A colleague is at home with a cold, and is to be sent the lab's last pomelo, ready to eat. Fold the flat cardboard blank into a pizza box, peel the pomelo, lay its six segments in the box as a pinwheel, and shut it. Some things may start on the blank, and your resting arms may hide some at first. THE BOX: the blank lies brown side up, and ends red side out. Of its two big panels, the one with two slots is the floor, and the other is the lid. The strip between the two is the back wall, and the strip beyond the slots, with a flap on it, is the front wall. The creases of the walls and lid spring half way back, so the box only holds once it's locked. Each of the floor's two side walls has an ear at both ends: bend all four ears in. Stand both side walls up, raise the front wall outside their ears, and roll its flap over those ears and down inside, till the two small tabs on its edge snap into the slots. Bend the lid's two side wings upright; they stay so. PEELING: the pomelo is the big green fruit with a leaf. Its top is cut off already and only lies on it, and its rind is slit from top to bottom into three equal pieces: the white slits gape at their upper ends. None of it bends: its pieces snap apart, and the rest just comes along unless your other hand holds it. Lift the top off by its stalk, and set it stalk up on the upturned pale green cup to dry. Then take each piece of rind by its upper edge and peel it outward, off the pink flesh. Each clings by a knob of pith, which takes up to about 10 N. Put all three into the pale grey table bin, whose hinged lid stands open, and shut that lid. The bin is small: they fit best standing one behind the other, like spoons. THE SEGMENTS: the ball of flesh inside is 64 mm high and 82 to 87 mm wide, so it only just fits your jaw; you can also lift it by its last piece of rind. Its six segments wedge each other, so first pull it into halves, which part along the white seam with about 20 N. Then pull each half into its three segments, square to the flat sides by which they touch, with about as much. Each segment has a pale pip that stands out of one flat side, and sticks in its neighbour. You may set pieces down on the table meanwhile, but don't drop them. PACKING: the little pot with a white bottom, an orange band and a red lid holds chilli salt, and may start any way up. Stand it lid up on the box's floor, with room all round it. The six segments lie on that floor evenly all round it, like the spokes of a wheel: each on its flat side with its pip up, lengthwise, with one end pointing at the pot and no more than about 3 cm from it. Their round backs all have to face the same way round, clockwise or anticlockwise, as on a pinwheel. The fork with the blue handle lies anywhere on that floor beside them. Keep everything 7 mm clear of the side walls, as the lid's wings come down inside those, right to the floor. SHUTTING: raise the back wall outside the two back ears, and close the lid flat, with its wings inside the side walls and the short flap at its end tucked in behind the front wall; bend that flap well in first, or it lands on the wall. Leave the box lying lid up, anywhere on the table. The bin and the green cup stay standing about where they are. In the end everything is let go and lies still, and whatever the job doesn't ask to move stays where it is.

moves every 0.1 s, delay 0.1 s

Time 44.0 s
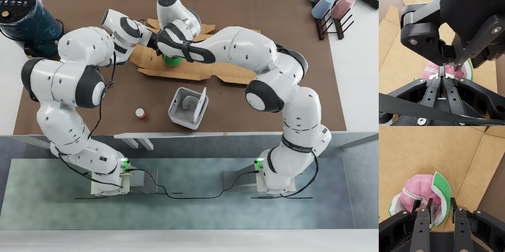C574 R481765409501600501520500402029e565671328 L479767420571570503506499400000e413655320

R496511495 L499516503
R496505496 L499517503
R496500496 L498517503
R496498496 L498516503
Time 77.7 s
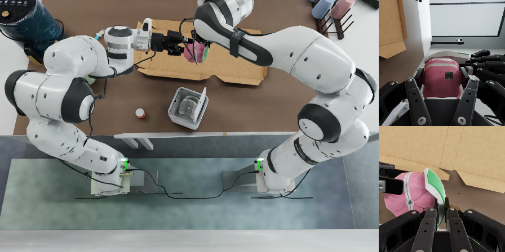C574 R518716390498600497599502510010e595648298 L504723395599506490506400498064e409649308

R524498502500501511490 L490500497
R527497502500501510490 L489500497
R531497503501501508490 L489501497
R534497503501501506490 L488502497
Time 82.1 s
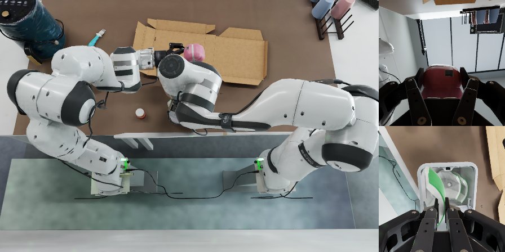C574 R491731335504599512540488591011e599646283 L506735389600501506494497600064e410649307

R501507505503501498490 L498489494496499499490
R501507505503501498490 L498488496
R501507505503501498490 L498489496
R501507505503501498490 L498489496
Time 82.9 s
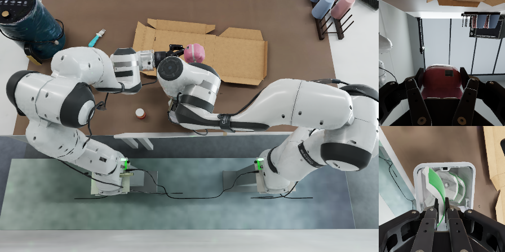C574 R492733337506599514539485591011e598646284 L506735389600501506494500600064e409649305

L498492497
L498495498
L498498500
hold
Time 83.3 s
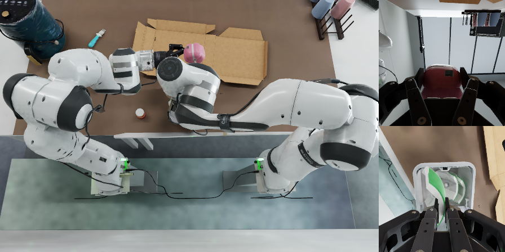C574 R492733337506599514539485591011e598646284 L506732387600500506494500600064e409648303

hold
L499500502
hold
hold
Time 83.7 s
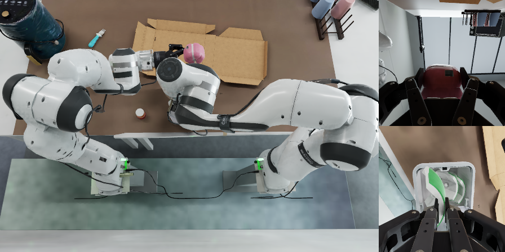C574 R492733337506599514540484590010e598646284 L506732387600500506494500600064e409648303

hold
hold
hold
hold
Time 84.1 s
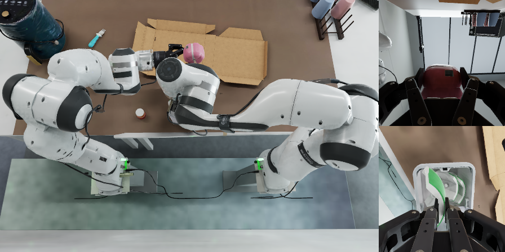C574 R491733337506599514540484590010e598646284 L505732388600500507493500600064e409648303

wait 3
R504510498
R507520497
R508530496
R509537497
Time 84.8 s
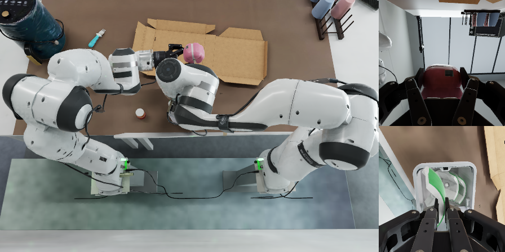C574 R492736336507599514540485590010e597646285 L505732388600500507493500600064e409648303

R507539498
R506540498
R505539498
R504538499
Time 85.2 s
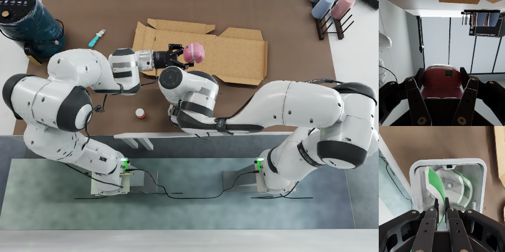C574 R493747336508599513540484590010e595646286 L505732388600500507493500600064e409648303

R503538499
R503538499
R503533499
R503529499
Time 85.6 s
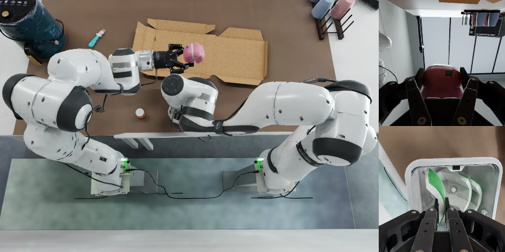C574 R494756336508599514539484591010e593646287 L505732388600500507493500600064e409648303

R503524499
R503521500
R503515500
R503510500
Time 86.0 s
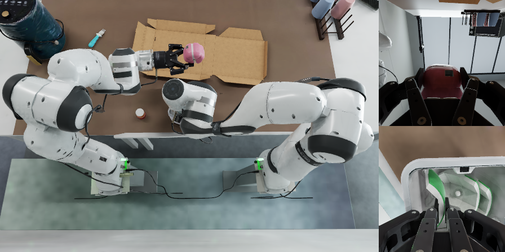C574 R494763335508599514539484591010e591647289 L505732388600500507493500600064e409648303

R503505501
R503503501
R504502501501501502514
R504502501501501502512
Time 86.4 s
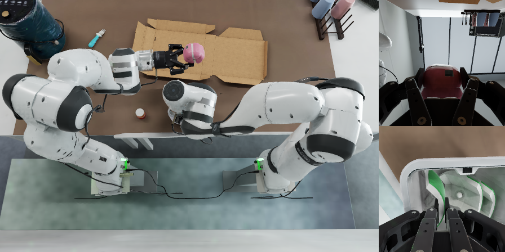C574 R494764335507599514539485591010e590647289 L505732388600500507493500600064e409648303

R504502501501501502512
R504502501
R505502500
R505502500
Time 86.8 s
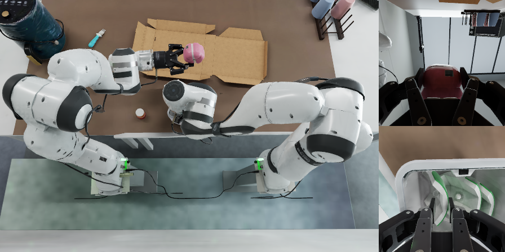C574 R493764335507599514540484590022e590647289 L505732388600500507493500600064e409648303

R505502500
R505502500
R505502500
R506502500
R506502499
R506502499
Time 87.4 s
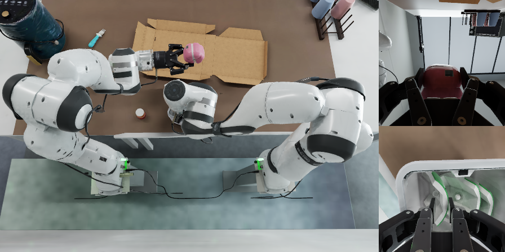C574 R493764336506599514540484590022e591647289 L505732388600500507493500600064e409648303

R506502498
R505480498
R504457498
R504436499
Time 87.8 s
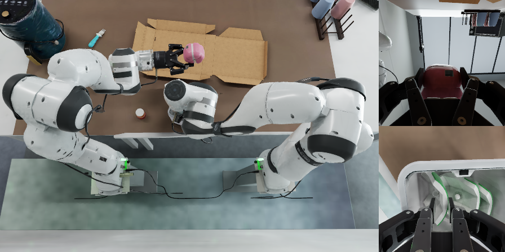C574 R493763336506599515540484590022e592647288 L505732388600500506494500600064e409648303

R503420499
R502415504494499502490
R503417507489498503490
R505421513485497504479
